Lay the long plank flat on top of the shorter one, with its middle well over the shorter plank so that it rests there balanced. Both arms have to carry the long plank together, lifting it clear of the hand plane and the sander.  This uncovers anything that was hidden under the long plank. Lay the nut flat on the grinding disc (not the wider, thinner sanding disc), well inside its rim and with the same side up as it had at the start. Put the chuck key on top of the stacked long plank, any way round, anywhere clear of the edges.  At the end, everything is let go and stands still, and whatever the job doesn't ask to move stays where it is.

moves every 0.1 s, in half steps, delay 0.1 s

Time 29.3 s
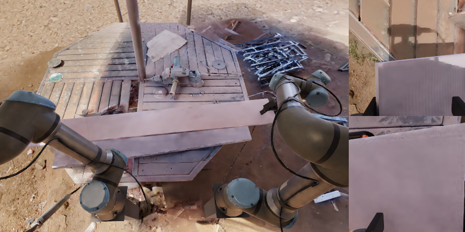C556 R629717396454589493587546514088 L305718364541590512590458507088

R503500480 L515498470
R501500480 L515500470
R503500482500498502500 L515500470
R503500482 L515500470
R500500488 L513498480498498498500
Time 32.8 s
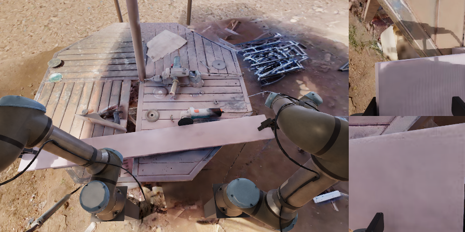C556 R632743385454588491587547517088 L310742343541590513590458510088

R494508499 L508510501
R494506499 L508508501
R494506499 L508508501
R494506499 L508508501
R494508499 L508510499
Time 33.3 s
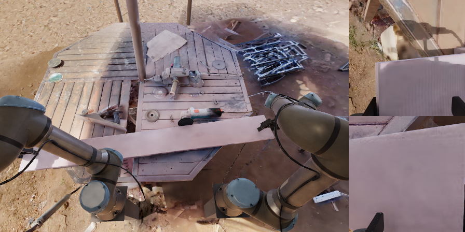C556 R632744385454588491587547517088 L310744343541590513590458510088

R494508499 L508510499
R494508499 L508508501
R494508497 L508508501
R494508497 L508508501
R494508497 L508506501
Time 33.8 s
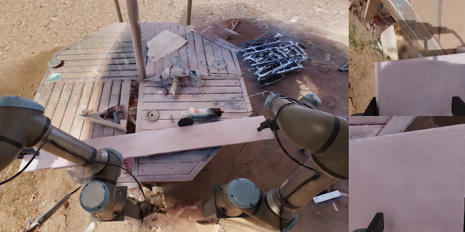C556 R632745385454588491587547517088 L310745343541590513590458510088

R494506497 L508504501
R494504497 L508504501
R494504497 L508504501
R494504497 L508504501
R494504497 L508502501
R494502497 L508502501
R494502497 L508502501
R494502497 L508502501
R494502497 L508502501
R494502497 L508502501
R494502497 L508502501
R510498499 L492498499
R526494502 L478494499
R534476503 L468476497
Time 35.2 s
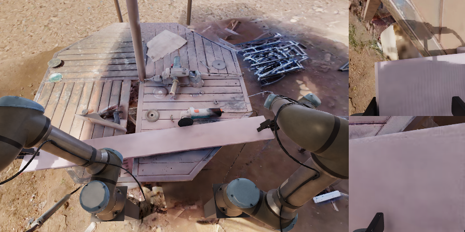C556 R632745385454588491587547517088 L310745343541590513590457510088

R534460503 L468460495
R518430503 L488424500502500502500
R510408503 L505400507501502504500
R502414502 L549400527504508511500
R502434500 L576422544506512515500
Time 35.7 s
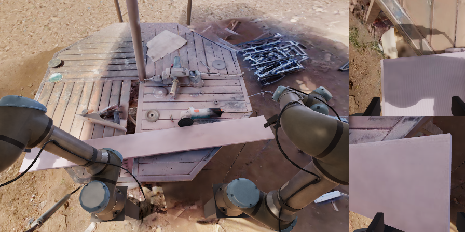C556 R638732386453588490586548516087 L307731343541590513590458509087

R500470500 L611462557510514518500
R500486500 L617488560510512518500
L626506563508512515500
L624504563508512515500
L624504563508514515500
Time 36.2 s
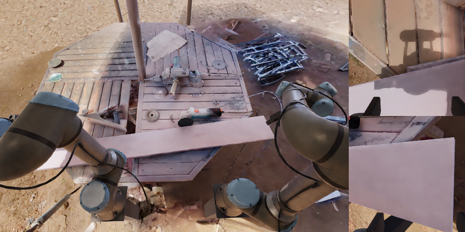C556 R638726386453588490586548516087 L331725356530594516595470498087

L624504563508514517500
L624504563508512517500
L626504563508512515500
L624506563508512515500
L626506563508512515500
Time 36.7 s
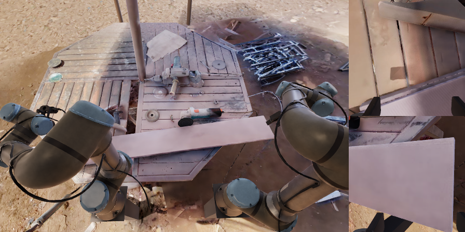C556 R638726386453588490586548516087 L359726370520596519598482487087

L624506563508512515500
L626506563508512515500
L611520559508512515500
L600534551508512515500
L567558538505508509500
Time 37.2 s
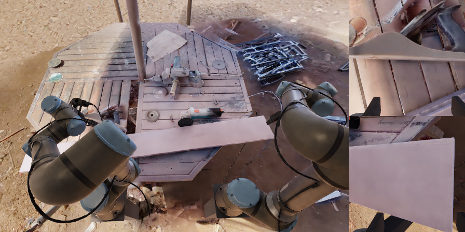C556 R638726386453588490586548516087 L386728384510597524597496477087

L548570529
L520582517
L512584512
L505574507
L505560507
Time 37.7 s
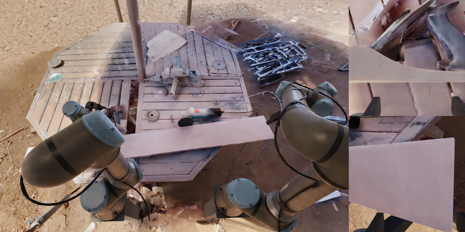C556 R638726386453588490586548516087 L394744389508596525597499474087

L501532504
L500516500
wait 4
L501502506
L500502514498500502500
L501500522
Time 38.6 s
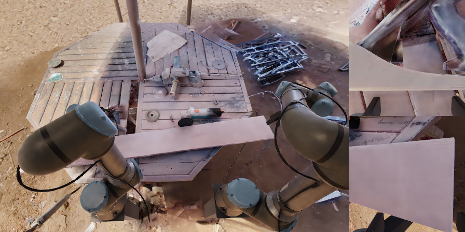C556 R638726386453588490586548516087 L394750390508597525597499474087

L501498522499498504500
L504500525500494502500
L506500527500490500500
L506500531500488500500
L506498531500488500500
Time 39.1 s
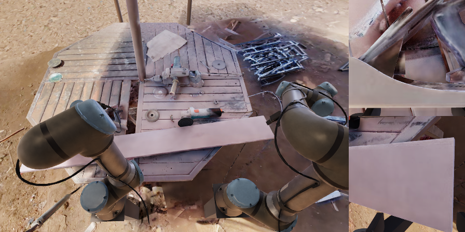C556 R638726386453588490586548516087 L395750395506597524598500478087

L506498531500488500500
L506498531500488500500
L506500531500488500500
L503500533502488500500
L504498531502490500500
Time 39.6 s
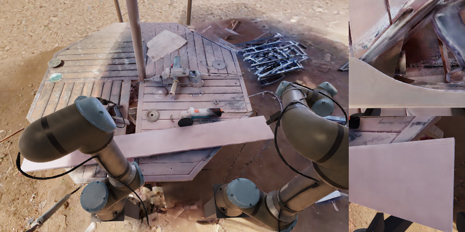C556 R638726386453588490586548516087 L396750401503597524599500487087

L504498529500490500500
L503498521500494500500
L501500510
hold
hold
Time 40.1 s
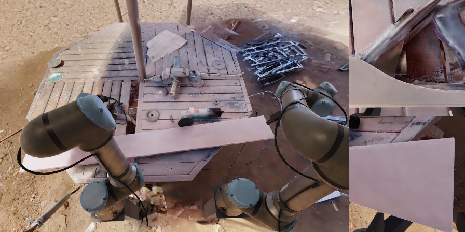C556 R638726386453588490586548516087 L397750406502597525600500493087

hold
hold
R495480505500500500474 L500490488
R488462510500500500474 L498478475
R460454537503500490465 L497452465
R435462557505500482481 L498436469
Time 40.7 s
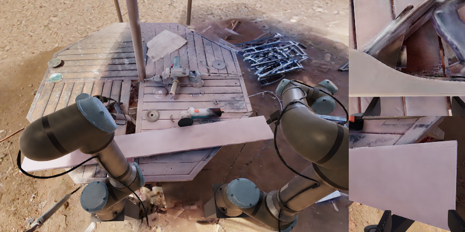C556 R636722387454588490586547516066 L396747403502597525600500493087

R409478580506498473491 L496406471
R402490587506500473500 L492392473
R395500592506500471500 L472378470
R395500592506500471500 L459384466
R396500590506500471500 L446398466
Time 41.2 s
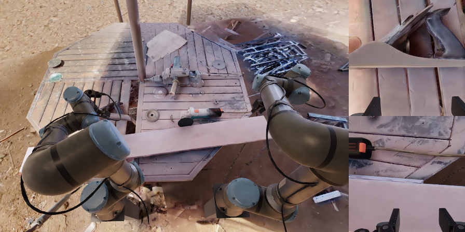C556 R619719403470595494593531518052 L395729397502597525600500493087

R396498590506500471500 L448412468
R396506590506500471500 L457438475
R397512592507500469500 L468454481
R407528583505500477500 L485478492
R416536575502500484500 L494488497
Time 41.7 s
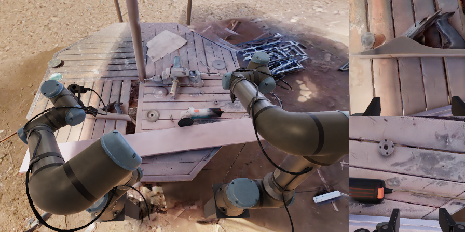C556 R593720426495600499598505519052 L384711390502597525600500493087

R428554564501500494500
R433560559
R440568552
R442570550
R456558540
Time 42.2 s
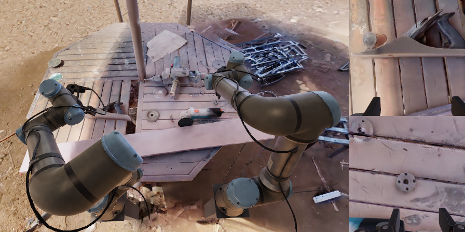C556 R577733439500600500598500519052 L384710390502597525600500493087

R465544529
R484520514
R491510507
hold
hold
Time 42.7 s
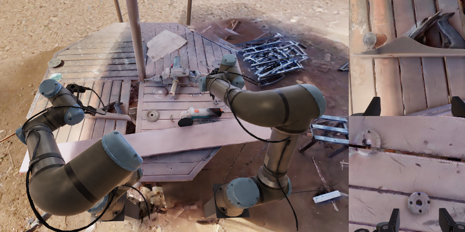C556 R571740444500600500598500519052 L384710390502597525600500493087

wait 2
R502518498
R506538499
R507548497
R507544497
R503536496
R503534496
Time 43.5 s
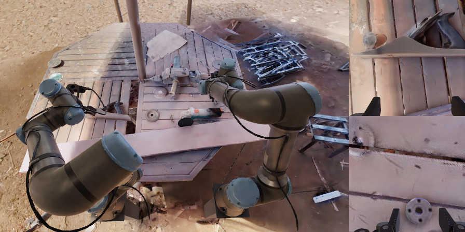C556 R572747444500600500598500519052 L384710390502597525600500493087

R500520498500500500460
R502510498500500500460
R502502498500500500460
R502502498498500500463
R500502498498500500464
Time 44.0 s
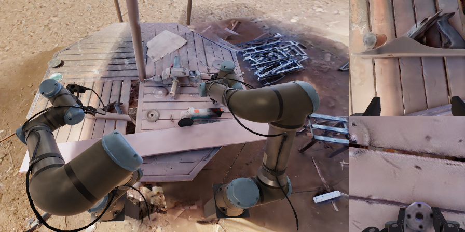C556 R572750444500600500598500519036 L384710390502597525600500493087

R501502496498500500464
hold
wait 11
R497482495
R491460495
R471424492
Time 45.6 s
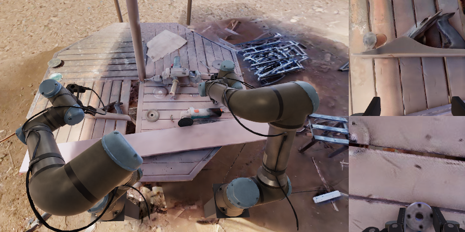C556 R572749444500600499598500519036 L384710390502597525600500493087

R453404489
R416410480
R393430472
R371462467
R368482464
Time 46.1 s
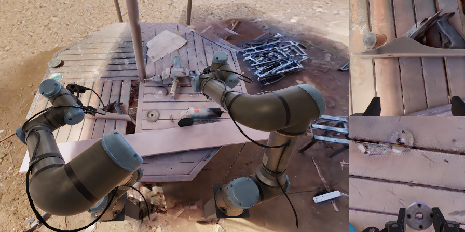C556 R556733440500600499598500519036 L384710390502597525600500493087

R364496462
R364498462
R366498462
R366498462
R364498464
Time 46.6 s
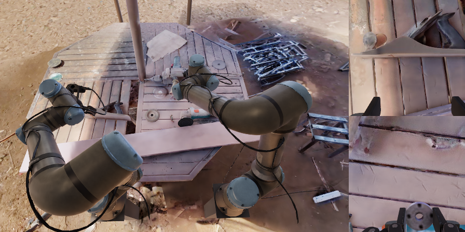C556 R529732433500600499598500519036 L384710390502597525600500493087

R364500464
R364500464
R364500464
R364500464
R364502464
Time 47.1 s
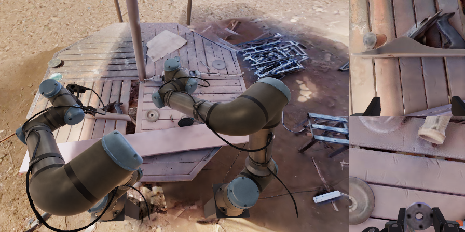C556 R495731424500600499598500519036 L384710390502597525600500493087

R370508465
R374516465
R409546474
R436570482
R471572492
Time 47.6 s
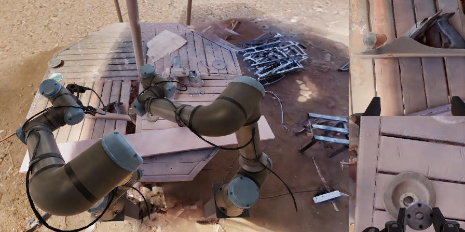C556 R468736417500600499598500519036 L384710390502597525600500493087

R483558493
R497540495
R498536498
R500522498
R500512498
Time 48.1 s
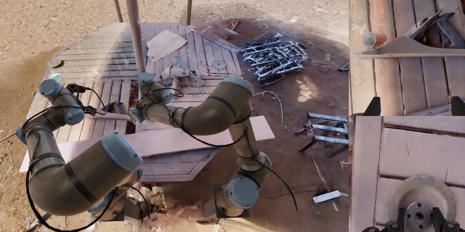C556 R465747416500600499598500519036 L384710390502597525600500493087

hold
hold
hold
R502500498500500500516
R502500498500500500516
R502500498500500500516
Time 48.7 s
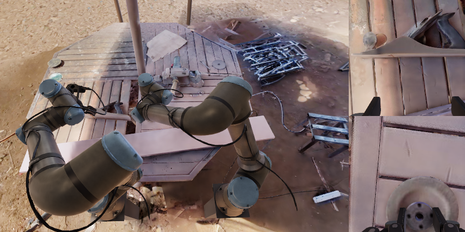C556 R465748416500600499598500519038 L384710390502597525600500493087

R502498500500500500512
R502478500
R502456498
R527432496503496492494
R550424491504494486494
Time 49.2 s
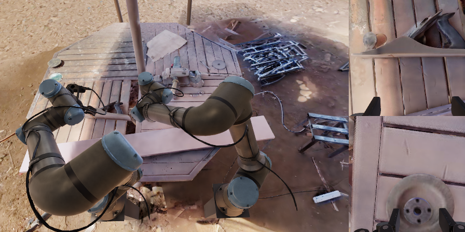C556 R465745416500600499598500519052 L384710390502597525600500493087

R593446485505492481488
R618476479505494481494
R627500478505494481490
R614502480504494484495
R581512486503496490500
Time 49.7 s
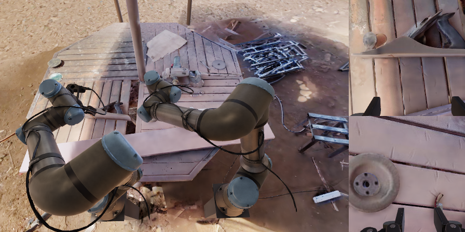C556 R487736412515599503596485524038 L384710390502597525600500493087

R556520490
R523516497
R510506499
hold
hold
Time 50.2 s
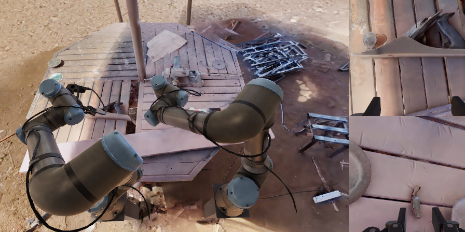C556 R496739410517598504595482525035 L384710390502597525600500493087

hold
R504516501498494502500
R506534499498488502500
R507546497498488502500
R507544497500492500500
R504538499
R506534499
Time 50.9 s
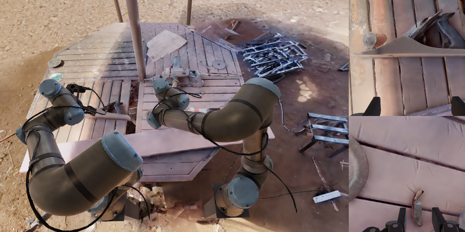C556 R497746410516599505594483531035 L384710390502597525600500493087

R504522501498500500464
R504512501498500500464
R500504500498500500464
R500502498500500498480
R500502498500500498486
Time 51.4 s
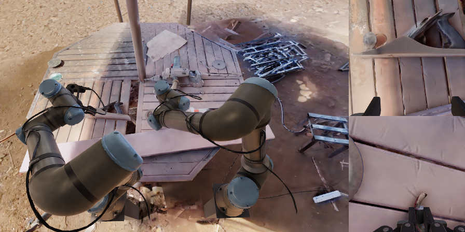C556 R498749410516599505593484531014 L384710390502597525600500493087

R500502500500500500486
R500502500500500500486
hold
hold
hold
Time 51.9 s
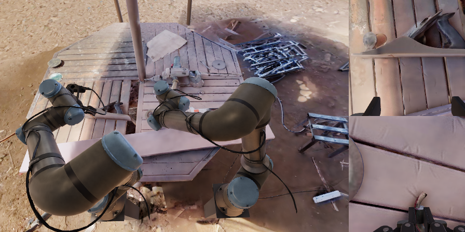C556 R498749410516599505593483531014 L384710390502597525600500493087

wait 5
R501482494
R502462488
R503422480
R501398478
R504382456
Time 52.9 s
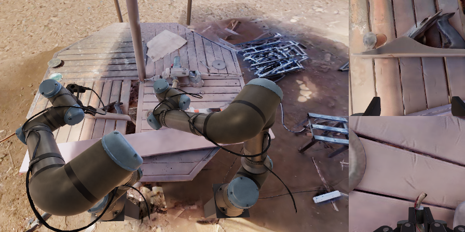C556 R499741407517598505593482531014 L384710390502597525600500493087

R507386438
R514414403
R517446383
R519482369
R519498373
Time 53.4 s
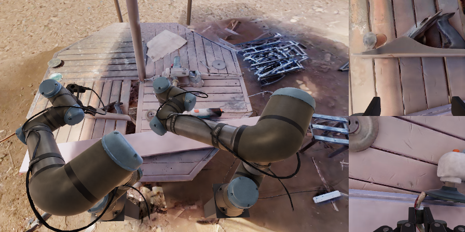C556 R501723391517598505593483531014 L384710390502597525600500493087

R514534403
R510558433
R505564466
R503552480
R499538494
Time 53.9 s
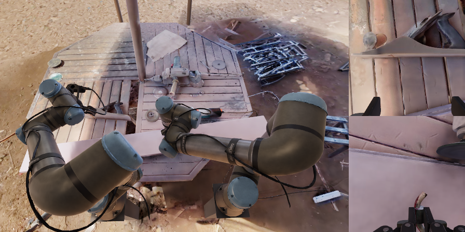C556 R505732371517598505593483531014 L384710390502597525600500493087

R498532498
R498518500
R500508500
hold
hold
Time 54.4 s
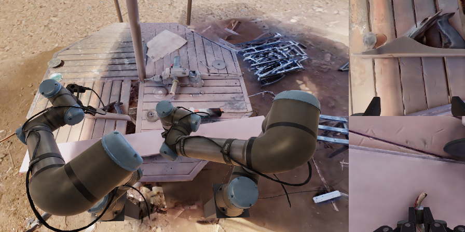C556 R505737370517598505593483531014 L384710390502597525600500493087

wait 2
R498498500500500500522
R500498500500500500522
R500498500500500500522
R498496500500500500514
R498480500500500500506
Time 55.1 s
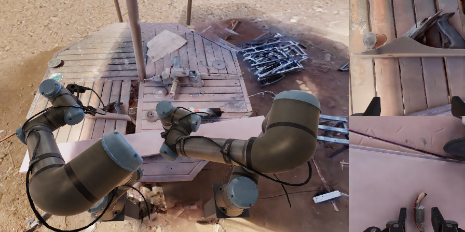C556 R505737370517598505593483531035 L384710390502597525600500493087

R498464500500500500505
R498436502500500502513
R498420502500500502509
R498412502500500502516
R498416500500500500509
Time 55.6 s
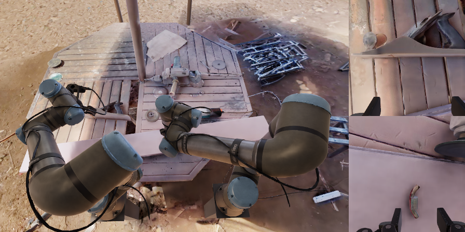C556 R505726370516599505593483531048 L384710390502597525600500493087

R498434500500500500511
R498448500
R500474500
R500486502
hold
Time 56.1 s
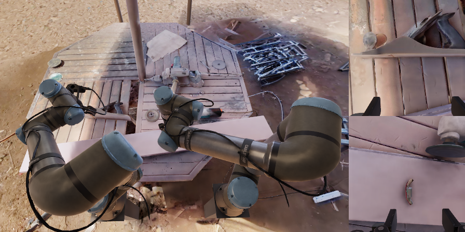C556 R505714370517599504593483532059 L384710390502597525600500493087

hold
hold
hold
hold
hold
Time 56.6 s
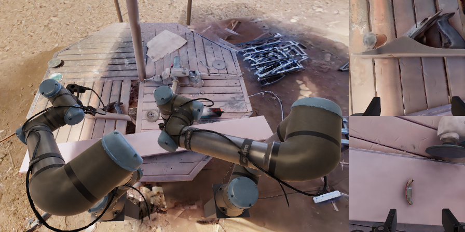C556 R505714370516599504593483532059 L384710390502597525600500493087

hold
hold
hold
hold
hold
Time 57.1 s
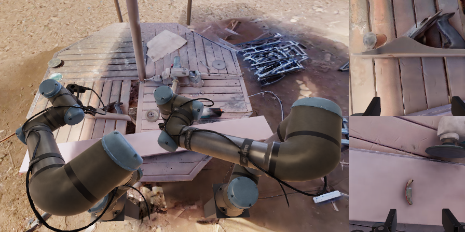C556 R505714370516599505593483532059 L384710390502597525600500493087

hold
hold
hold
hold
hold
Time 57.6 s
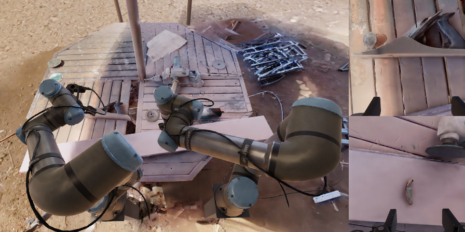C556 R505714370516599505593483532059 L384710390502597525600500493087

done
